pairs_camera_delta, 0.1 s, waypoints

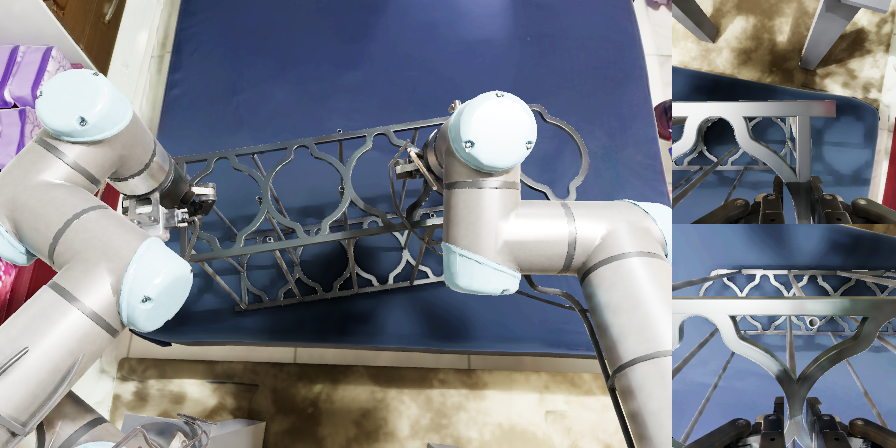R 148 -87 751, 0 0 100, -99 15 0, 21. L -234 -8 745, 4 35 94, -99 15 -1, 23. Camera 1104, -5 -34 -94

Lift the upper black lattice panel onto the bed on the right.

R: position x=+7 y=-40 z=-50 rotation rx=+0.0 ry=+0.2 rz=+0.5 grip=-20 | L: position x=+7 y=-40 z=-50 rotation rx=+0.5 ry=+0.5 rz=+0.4 grip=-23
